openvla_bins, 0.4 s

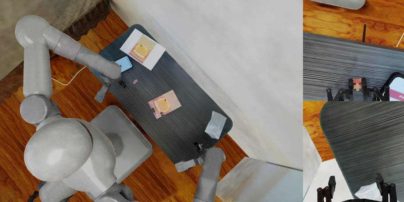R 236 252 1204, 0 12 99, -47 -88 11, 70. L -178 -98 1343, 0 13 99, -83 -56 7, 14. Camera 1330, 0 -13 -99

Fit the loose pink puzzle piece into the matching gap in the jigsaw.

128 128 128 128 128 128 255 129 128 119 128 128 128 38
